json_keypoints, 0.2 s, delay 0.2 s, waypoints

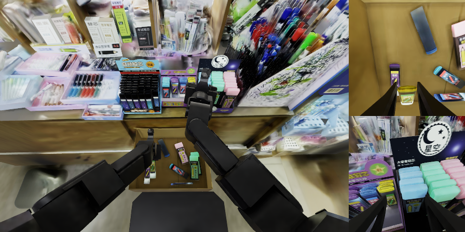R 614 -78 429, 92 -18 -35, -21 -98 -2, 57. L 436 133 120, 11 -1 -99, 0 -100 1, 29. Base. Camera 218 25 882, 50 0 -86, 0 -100 0
{"right": {"points": [504.3, -55.9, 471.1, 622.3, -40.6, 429.8, 606.5, -115.5, 428.0]}, "left": {"points": [423.1, 134.6, 239.2, 436.3, 108.4, 120.2, 436.4, 157.7, 119.6]}, "base": [0.0, 0.0, 0.000]}

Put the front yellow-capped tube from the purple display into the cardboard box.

{"right": {"points": [506.7, -60.0, 466.8, 624.9, -45.5, 425.6, 608.8, -120.8, 424.9]}, "left": {"points": [427.9, 133.9, 210.1, 438.9, 111.3, 90.7, 438.9, 155.4, 90.5]}, "base": [-0.3, 0.0, 0.001]}
